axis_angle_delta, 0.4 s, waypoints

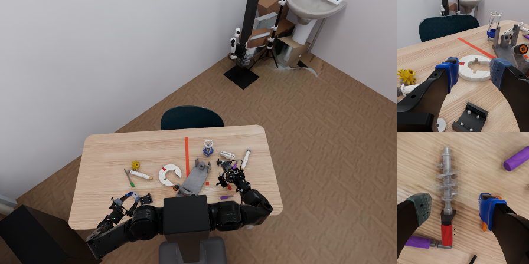R 273 -220 54, 29 10 -95, 40 -92 2, 54. L 177 263 175, 77 -63 -1, -63 -77 0, 37. Camera -162 -38 1334, 50 -3 -86, -8 -100 -1

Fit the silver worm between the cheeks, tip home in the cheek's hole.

right position: 0.2 0.7 0.1; rotation: 0.68 -0.73 0.06 1.3; gripper: 5.5
left position: 0.0 0.0 0.0; gripper: 3.8
